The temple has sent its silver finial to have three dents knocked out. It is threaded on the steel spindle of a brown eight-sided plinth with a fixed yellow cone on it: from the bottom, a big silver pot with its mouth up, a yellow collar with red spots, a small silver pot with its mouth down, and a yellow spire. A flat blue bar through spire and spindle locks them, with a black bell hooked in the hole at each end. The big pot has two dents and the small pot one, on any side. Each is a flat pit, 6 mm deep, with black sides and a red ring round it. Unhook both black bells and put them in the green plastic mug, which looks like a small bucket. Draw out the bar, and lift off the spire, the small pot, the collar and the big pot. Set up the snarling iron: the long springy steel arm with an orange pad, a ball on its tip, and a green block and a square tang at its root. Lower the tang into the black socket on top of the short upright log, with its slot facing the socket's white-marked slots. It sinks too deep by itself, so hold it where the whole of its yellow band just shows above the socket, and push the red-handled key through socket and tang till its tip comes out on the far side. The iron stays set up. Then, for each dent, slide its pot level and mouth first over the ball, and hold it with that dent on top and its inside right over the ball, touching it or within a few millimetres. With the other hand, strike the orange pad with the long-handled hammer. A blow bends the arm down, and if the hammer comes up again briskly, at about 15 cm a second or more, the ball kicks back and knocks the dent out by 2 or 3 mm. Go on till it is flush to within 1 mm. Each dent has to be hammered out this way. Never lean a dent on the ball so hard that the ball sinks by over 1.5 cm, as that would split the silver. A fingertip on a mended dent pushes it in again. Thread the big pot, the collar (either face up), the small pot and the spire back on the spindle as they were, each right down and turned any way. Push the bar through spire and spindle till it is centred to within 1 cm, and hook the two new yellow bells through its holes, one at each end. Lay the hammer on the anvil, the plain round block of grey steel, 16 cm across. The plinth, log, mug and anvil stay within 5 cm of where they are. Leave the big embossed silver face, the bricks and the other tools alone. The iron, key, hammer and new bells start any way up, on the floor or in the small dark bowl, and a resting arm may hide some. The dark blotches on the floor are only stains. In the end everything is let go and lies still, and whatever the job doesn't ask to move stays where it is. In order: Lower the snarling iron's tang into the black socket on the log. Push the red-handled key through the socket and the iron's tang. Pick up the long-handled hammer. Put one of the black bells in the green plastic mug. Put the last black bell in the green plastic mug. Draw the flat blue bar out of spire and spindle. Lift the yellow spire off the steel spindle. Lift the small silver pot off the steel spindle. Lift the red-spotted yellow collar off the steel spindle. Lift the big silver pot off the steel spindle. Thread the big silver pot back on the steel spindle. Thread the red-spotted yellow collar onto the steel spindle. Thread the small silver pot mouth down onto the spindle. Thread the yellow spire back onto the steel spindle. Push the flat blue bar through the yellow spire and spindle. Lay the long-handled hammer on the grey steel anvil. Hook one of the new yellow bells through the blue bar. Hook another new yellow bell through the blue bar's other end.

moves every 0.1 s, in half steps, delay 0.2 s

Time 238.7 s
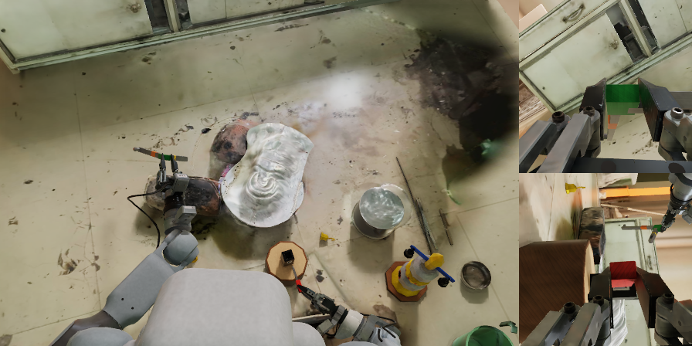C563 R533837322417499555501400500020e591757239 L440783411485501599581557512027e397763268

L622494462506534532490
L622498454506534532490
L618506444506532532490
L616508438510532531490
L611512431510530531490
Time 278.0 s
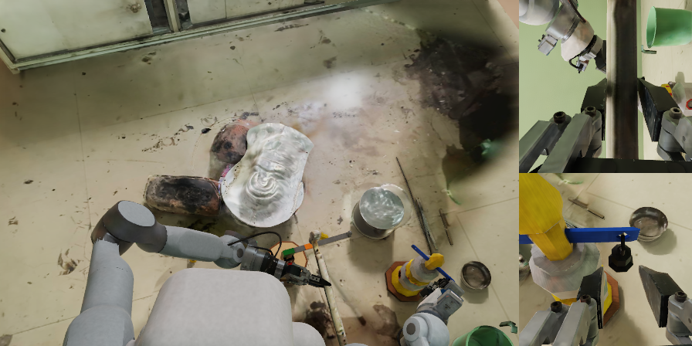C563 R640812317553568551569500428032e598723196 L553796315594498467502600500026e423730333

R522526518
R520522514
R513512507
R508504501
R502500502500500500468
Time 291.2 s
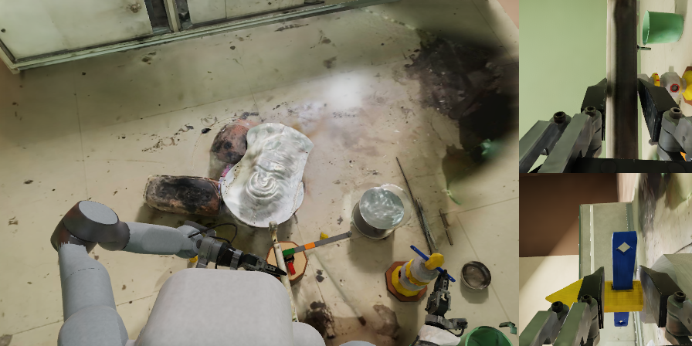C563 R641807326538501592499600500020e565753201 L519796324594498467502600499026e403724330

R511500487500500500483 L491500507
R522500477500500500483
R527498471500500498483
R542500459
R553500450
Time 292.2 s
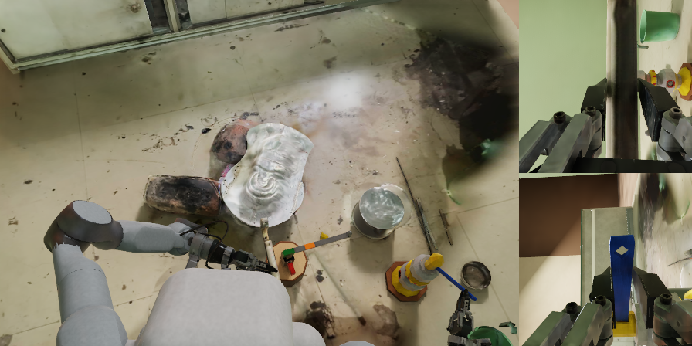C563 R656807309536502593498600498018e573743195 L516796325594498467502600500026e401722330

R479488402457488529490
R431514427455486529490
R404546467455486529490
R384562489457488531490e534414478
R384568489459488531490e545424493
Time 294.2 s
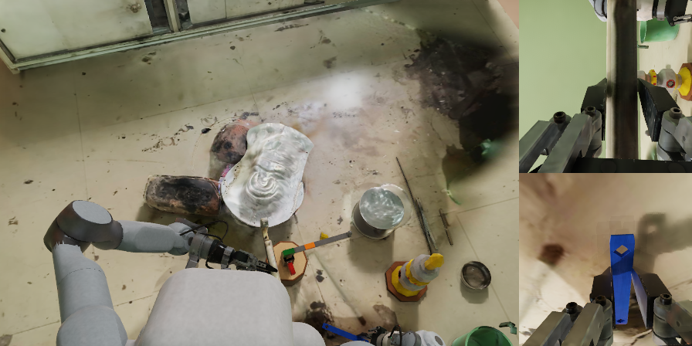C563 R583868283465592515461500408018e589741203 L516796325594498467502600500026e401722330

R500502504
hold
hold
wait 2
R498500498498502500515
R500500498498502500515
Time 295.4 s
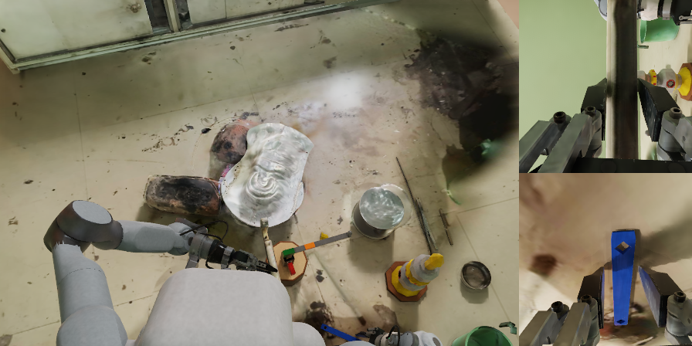C563 R582869284464592516459500409031e584745203 L516796325594498467502600500026e401722330

R500484500
R500468502
R514434513503492490538e487488475
R525408523506484481538e488480469
R536398546511474471527
R549404555511464458509
R551404561511460456500
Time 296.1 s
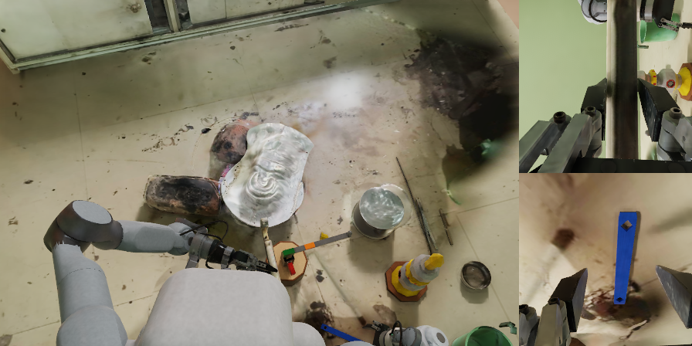C563 R588853287475596513470506405068e585740199 L516796325594498467502600500026e401722330

R547404557511460456500
R549406557511460454500
R547406555511462456500
R547408555511462458500e535466506
R548408553509460457500e533466508
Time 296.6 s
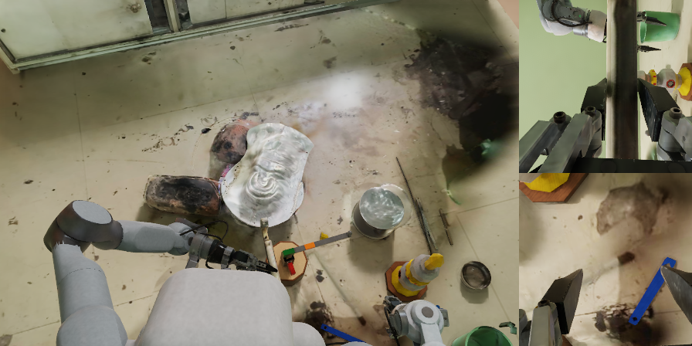C563 R603829301511597520511519402069e596730200 L516796325594498467502600500026e401722330

R546408553509460457500
R546408553511462456500
R548410553511462456500
R548410551509460457500
R544418547507464459500
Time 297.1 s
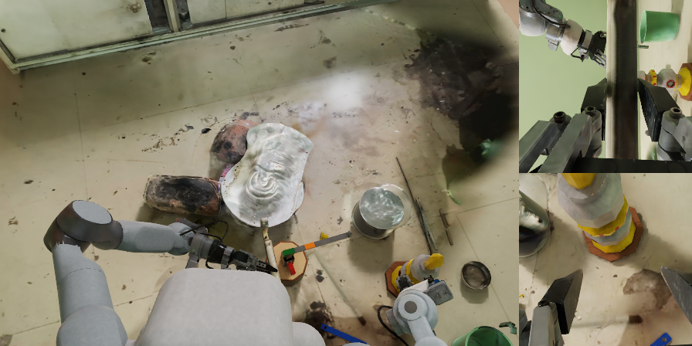C563 R618806315539584537551514415069e605719201 L516796325594498467502600500026e401722330

R541426542508468463500
R527448529505478475500
R518468514502488486500
R507484509501494494500e495500494
R502494504
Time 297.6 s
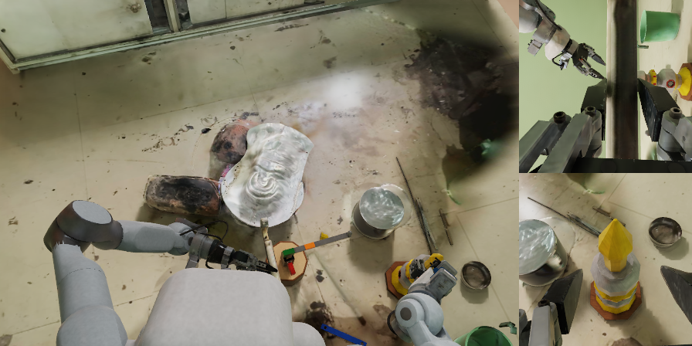C563 R627789325550569552572500430069e609710202 L516796325594498467502600500026e401722330

R500496502
hold
hold
R505504507500504498487
R510512515500508498487
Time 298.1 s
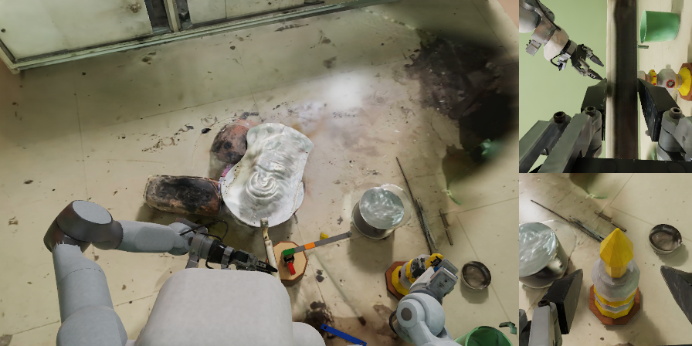C563 R627789325550569553572500431069e610711203 L516796325594498467502600500026e401722330

R517526522500510500491
R521534526500510500500
R525534523500506500500
R525532521
R522528516
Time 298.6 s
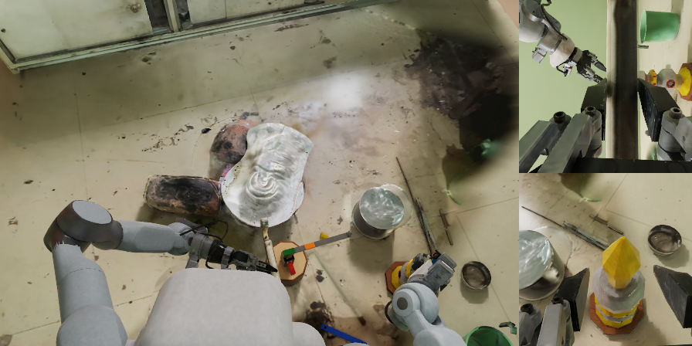C563 R631794331554568549568500426057e613715209 L516796325594498467502600500026e401722330

R517522512
R511512505
R506504501
R502502500500502500460
R502502500500502500460
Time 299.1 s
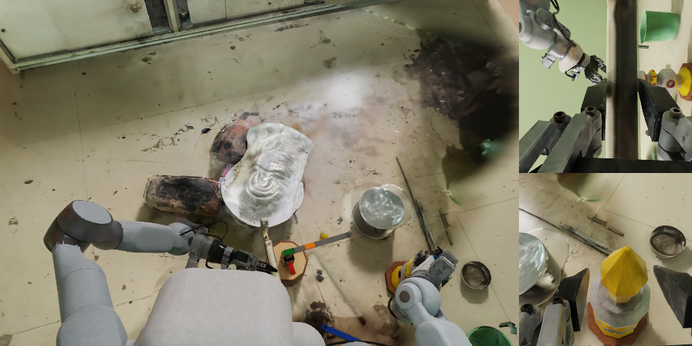C563 R634798333554568549567500426057e614716213 L516796325594498467502600500026e401722330

R502502500500500500460
R500502500500500500463
R500502498498500500463
R500502498498500500463
R500488498
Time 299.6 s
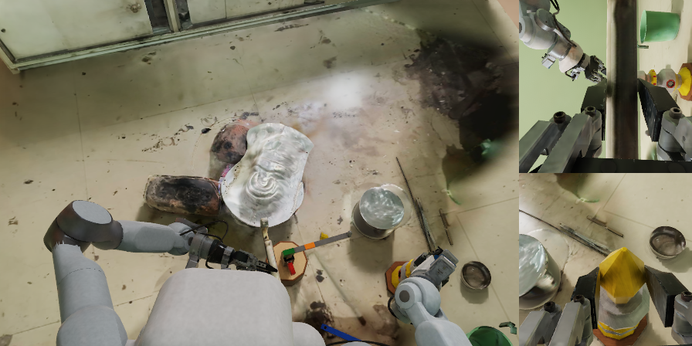C563 R635798333554568549567500426038e614716213 L516796325594498467502600500026e401722330

R500476498
R500458500
R500450502
R502428496e487496473
R505410487e477498460
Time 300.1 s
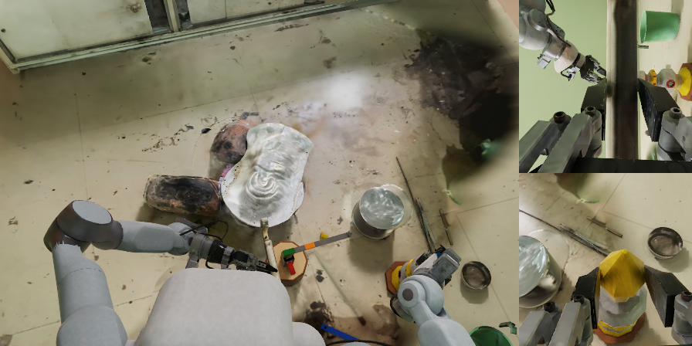C563 R635792333554569548567500426038e612715209 L516796325594498467502600500026e401722330

R520444443
R533484402504498498490
R545540382
R551560398500498498490
R555588421
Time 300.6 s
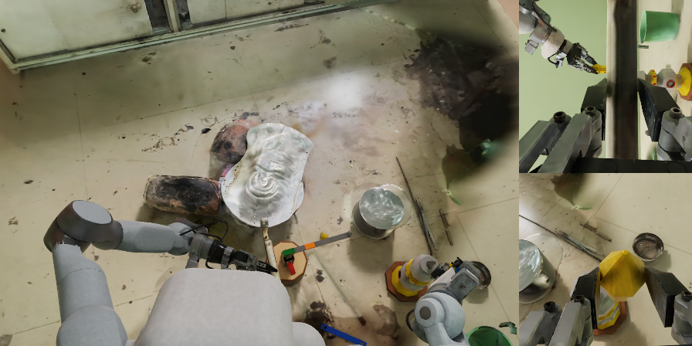C563 R640785317553568550569500427038e602712194 L516796325594498467502600500026e401722330

R559608437e481512488
R549622468498500500490e500540516
R545626489
R542624513498498500490
R539622526
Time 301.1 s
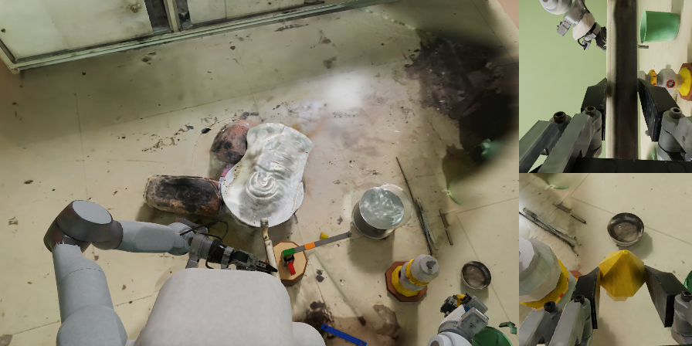C563 R651812306552568551570500429038e596715191 L516796325594498467502600500026e401722330

R540622532
R538622532500498498490
R531602525e490576557
R526584515e483564546
R515568506
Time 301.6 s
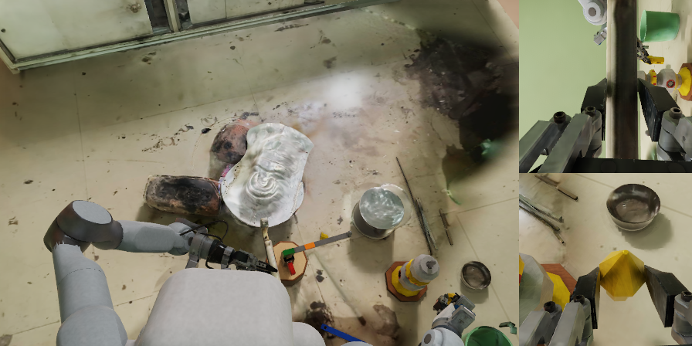C563 R659842313551568553572500431038e600732205 L516796325594498467502600500026e401722330

R510554503
R506536499
R504522502
R504508504
hold
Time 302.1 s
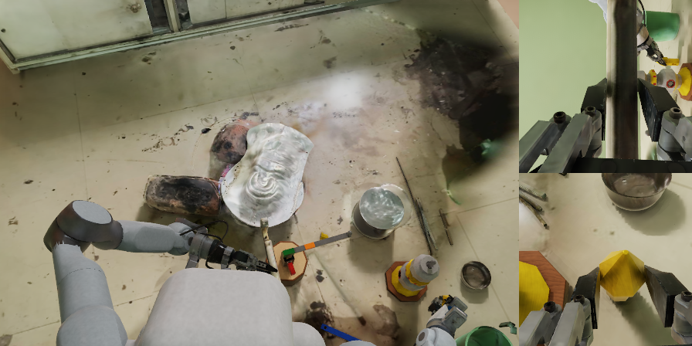C563 R661855314551568552572500430038e597741212 L516796325594498467502600500026e401722330

hold
hold
R498502498500500500519
R498502498500500500519
R498500498500500500516
R500498502500500500505
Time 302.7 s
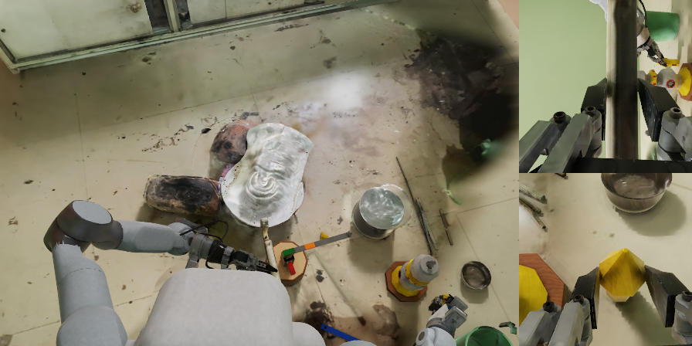C563 R661855314551568552572500430050e597741212 L516796325594498467502600500026e401722330

hold
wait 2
R493488495
R486478485
R471456471
R455438463
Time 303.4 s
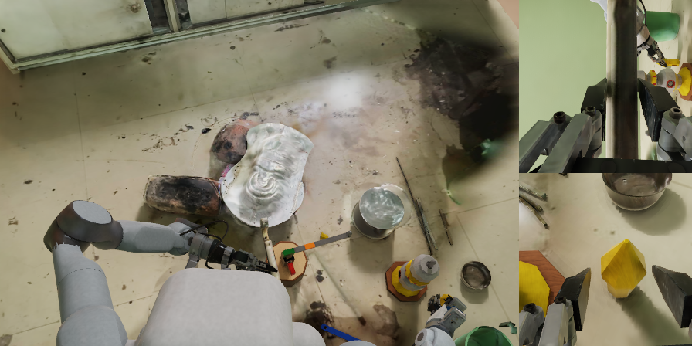C563 R659853313551568552572500430055e596739209 L516796325594498467502600500026e401722330

R433426476496504504540
R418420491495506509540
R405412517497506510535
R404416519495510511517
R405412533495510511506
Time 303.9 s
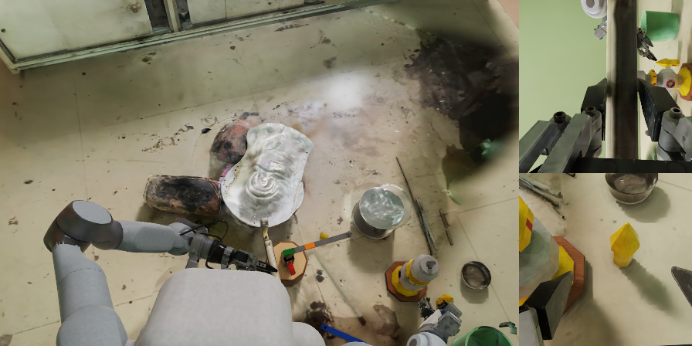C563 R644836306551573545567499426095e595731199 L516796325594498467502600500026e401722330

R410410539495508511500
R424408553495508513500e484540518
R435408566495510513500e493556543
R484426586497512510500
R523452598497510508500
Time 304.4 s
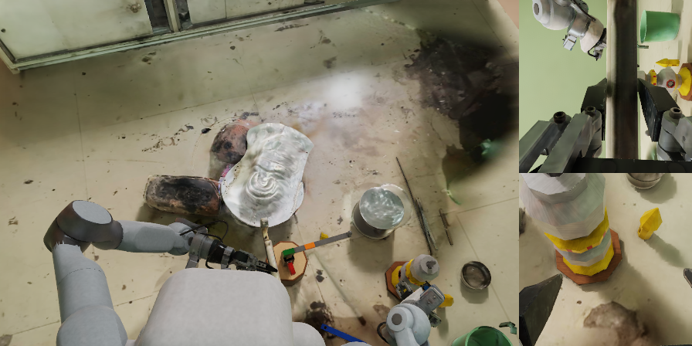C563 R623816313547582533559499419100e594734201 L516796325594498467502600500026e401722330

R538474572498508504500
R529490543498504502500e548486553
R514502515e539476526
R511500505
R500504498
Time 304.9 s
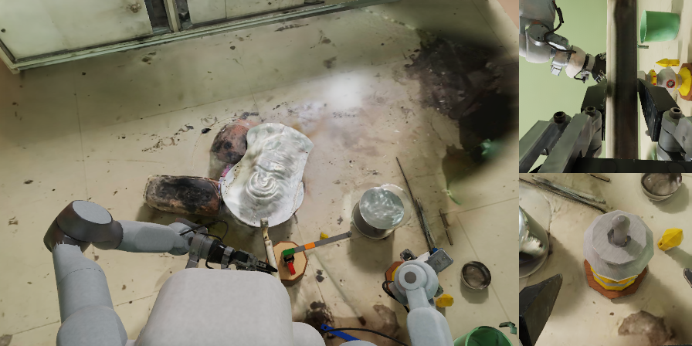C563 R628809328545585529555500416100e600741216 L516796325594498467502600500026e401722330

hold
hold
R507514505500504500500
R513526511500506500500
R517540512500506502500e509504523
R520548514500506502500e509506525
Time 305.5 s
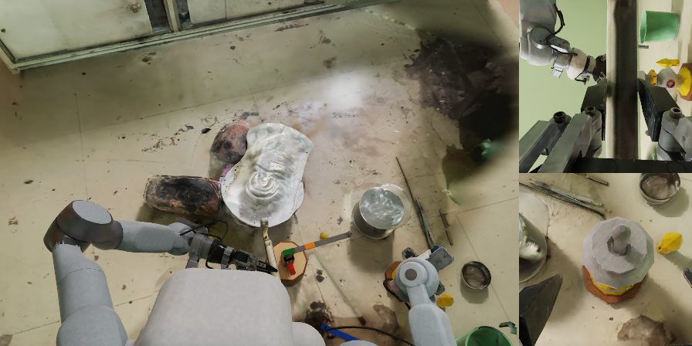C563 R630812329545585528553499415100e602740219 L516796325594498467502600500026e401722330

R523548511
R521546512
R517540508
R515534506
R508520503
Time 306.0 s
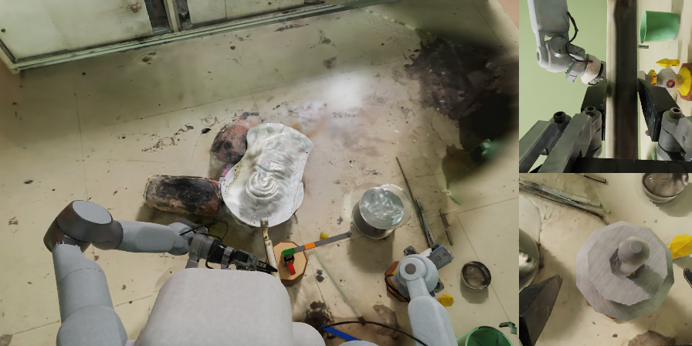C563 R635822333545585527551500414100e602742223 L516796325594498467502600500026e401722330

R502508500
R498502500500502500460
R498502500500502500460
R498502500500500500460
R500502500500500500460
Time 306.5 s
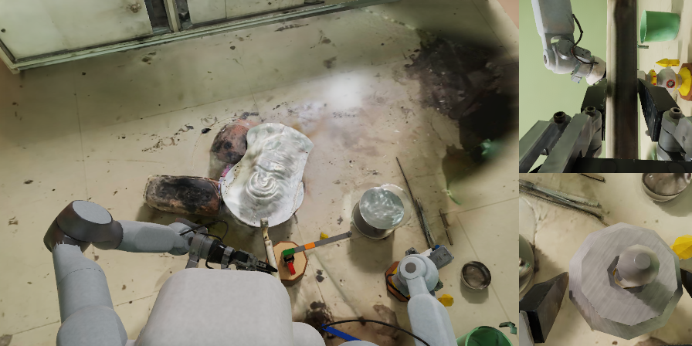C563 R636825333546585526550500413078e602743224 L516796325594498467502600500026e401722330

R500502500500500500460
R500502500500500500460
R500488500
R498476500
R500458502
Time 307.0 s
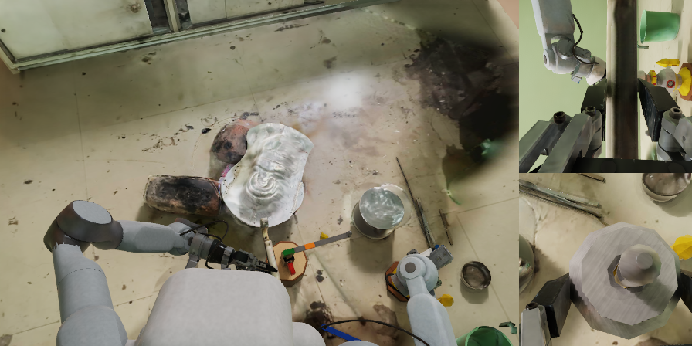C563 R635825333545585526550500413078e602743224 L516796325594498467502600500026e401722330

R500450502
R500434502
R500420502e530464499
R502412504e538454500
R503412506
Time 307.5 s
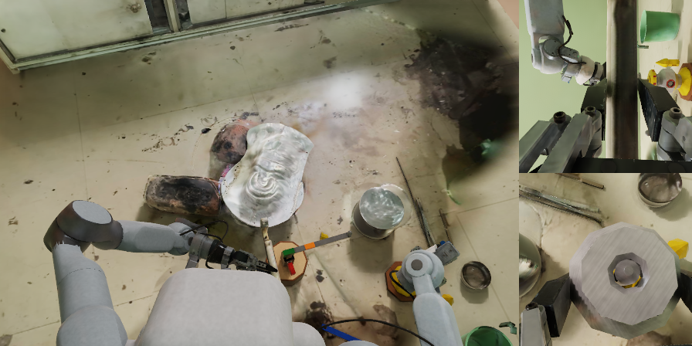C563 R635812332545586525550500413078e605739224 L516796325594498467502600500026e401722330

R503410508
R501410508e537446506
R491418511512486501490e529436471
R483428512522474499490
R466458506531464505490
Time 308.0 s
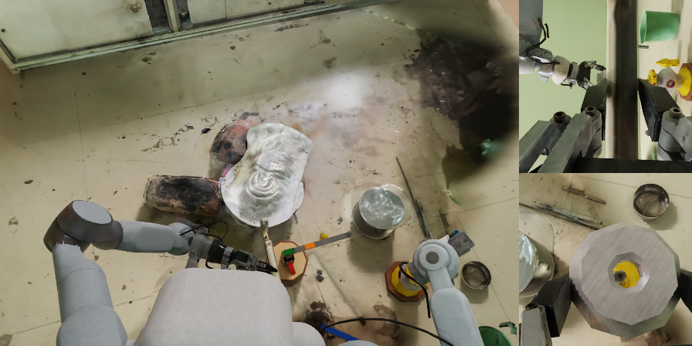C563 R635792334543585530553503415078e610729219 L516796325594498467502600500026e401722330

R459476509539458508490e447468385
R458490503537456506490e454444395
R462492500534454500490
R464500500532454498490
R468504502532454496490e494448468
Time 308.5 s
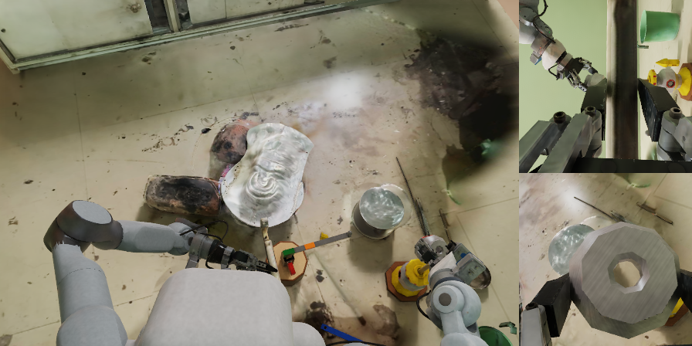C563 R623785339519569570581529449078e603719199 L516796325594498467502600500026e401722330

R470508503531452492490e513454490
R470516499527450489490
R472518501525450487490
R474516505524450485490
R475516507520450484490
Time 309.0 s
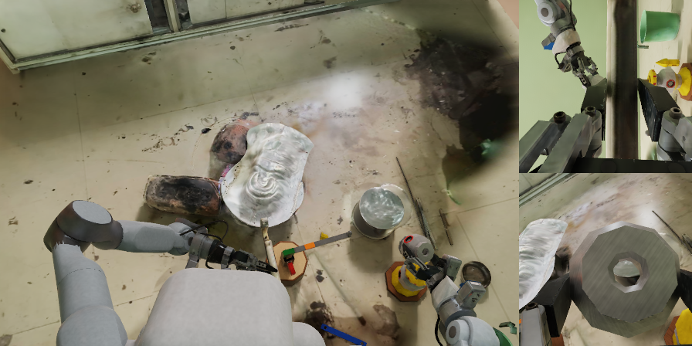C563 R612786341485545588595530501078e603712196 L516796325594498467502600500026e401722330

R477516509518448482490
R477512511518448478490
R479514510515448476490e540510570
R475516511511448475490e541504576
R480514514509448473490
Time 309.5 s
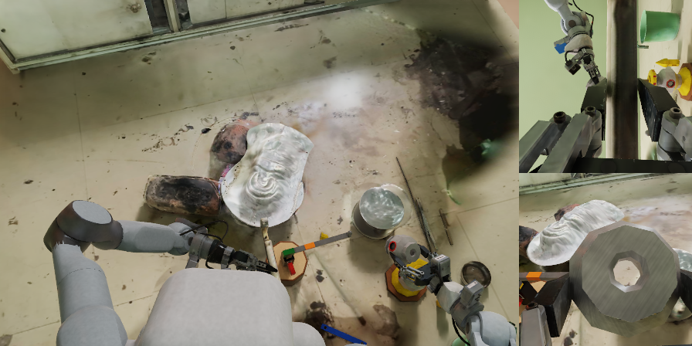C563 R602789341450537578586509551078e614711210 L516796325594498467502600500026e401722330

R477514513503448471490
R477516513499448470490
R473516513494448468490
R475516513490452467490
R475516513486454465490
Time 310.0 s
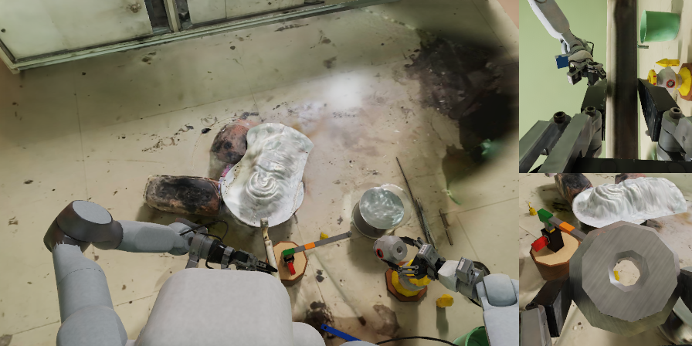C563 R594796342430553547551491586078e623710231 L516796325594498467502600500026e401722330

R474518515484454466490
R470522522486456467490
R469532524488458469490
R472554523489466475490
R479570525492474481490e478542575
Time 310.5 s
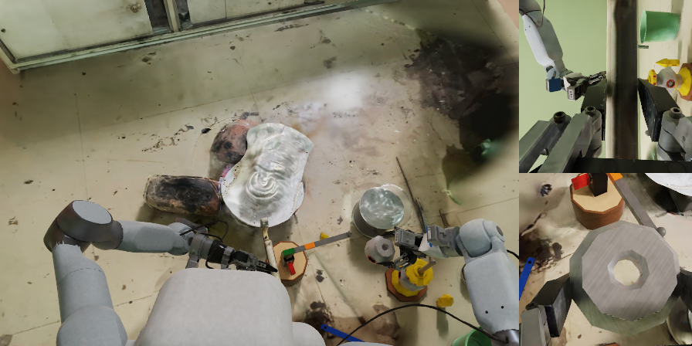C563 R588806342441580508508497600078e623718249 L516796325594498467502600500026e401722330

R488590517495488493490e481530559
R500600516
R505610509
R504608514
R504594518
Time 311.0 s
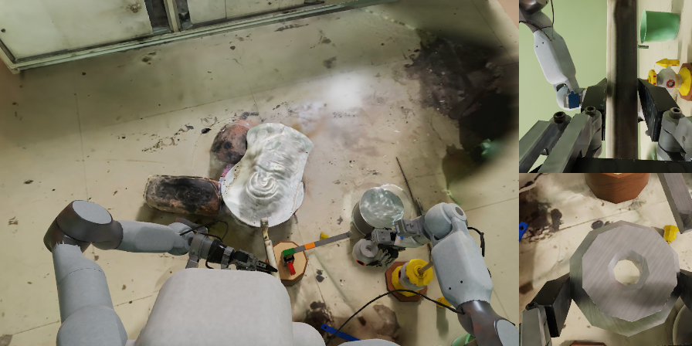C563 R585830346447585498496500600078e616730265 L516796325594498467502600500026e401722330

R506584517e469528548
R506578521e468522552
R508578519
R506566513
R507552507
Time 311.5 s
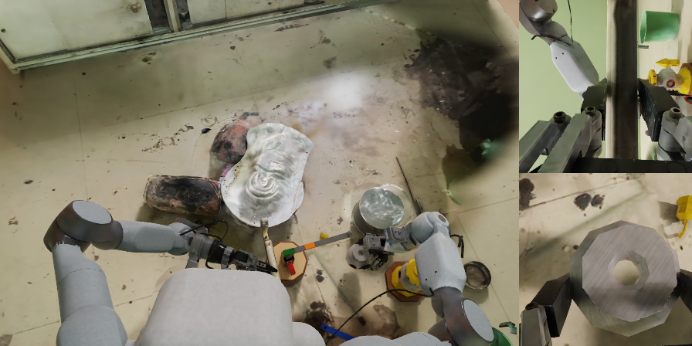C563 R585853350447585498496500600078e606740276 L516796325594498467502600500026e401722330

R509532505
R505520506
R503508506
R503502506
hold
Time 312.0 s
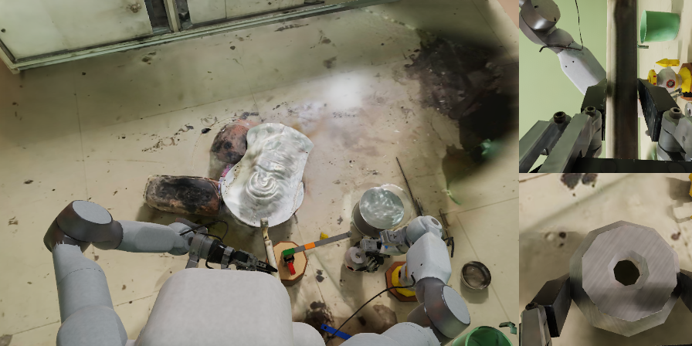C563 R585861350446584498497500600078e600743283 L516796325594498467502600500026e401722330

hold
hold
hold
R500502500500500498524
R500502500500500498524
R500500500502500500521
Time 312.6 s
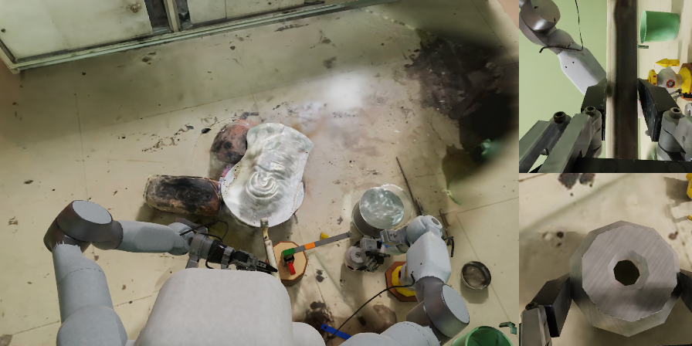C563 R585861351447585498497500600079e600743283 L516796325594498467502600500026e401722330

R500500500502500500507
hold
hold
hold
hold
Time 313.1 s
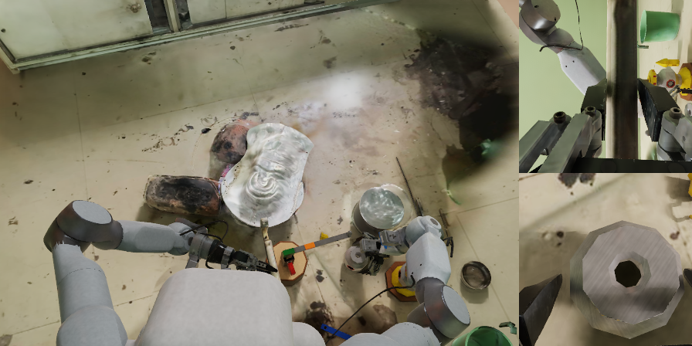C563 R585861350447585498497500600101e601743282 L516796325594498467502600500026e401722330

R510484501
R518470502
R535436506502504502500
R541412507503508506500
R546392515510524515500
R535382522517536524500
